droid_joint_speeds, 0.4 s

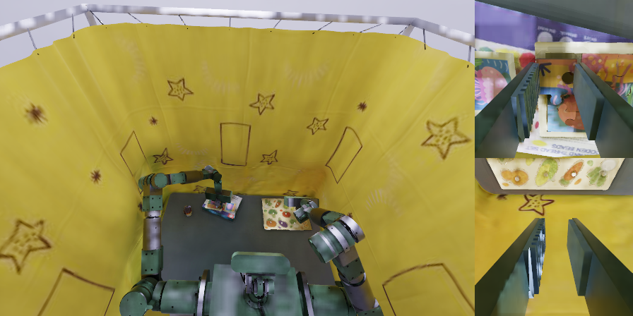R joints 68 120 -75 -118 0 4 32, 485 -260 229, 64 0 -77, 0 100 -1, 18. L joints -33 84 56 -82 40 -55 -33, 526 172 62, 0 0 -100, 16 99 0, 27. Camera -117 74 1147, 70 0 -71, 2 -100 3

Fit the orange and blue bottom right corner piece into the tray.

[0.00, 0.00, 0.00, 0.00, 0.00, 0.00, 0.00, 0.80, 0.02, -0.02, 0.00, 0.00, 0.02, 0.02, 0.00, 0.75]
